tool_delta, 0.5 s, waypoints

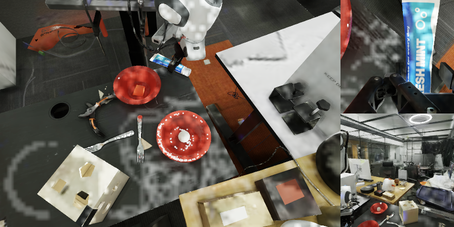R 19 609 533, -27 95 16, 50 0 87, 59. Camera 624, 0 89 45, 100 0 0

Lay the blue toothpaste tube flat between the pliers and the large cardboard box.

R500499498500500500441
